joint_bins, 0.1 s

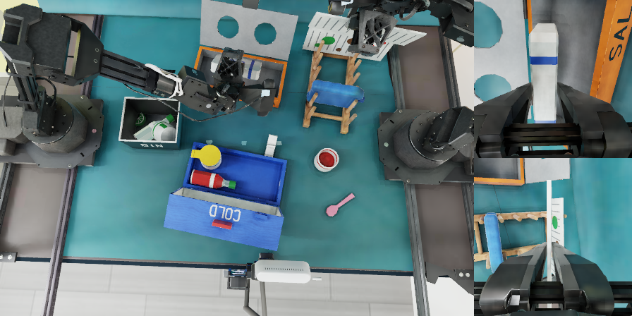R joints -28 -25 25 -16 65 -18, 185 -215 263, 40 25 -88, 91 -16 38, 4. L joints 2 24 15 64 54 -28, 168 18 76, 74 -20 -65, -64 9 -76, 26. Camera -277 6 836, 27 0 -96, 4 -100 1

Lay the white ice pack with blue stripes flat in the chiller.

128 128 128 128 128 128 0 128 128 128 128 128 128 36
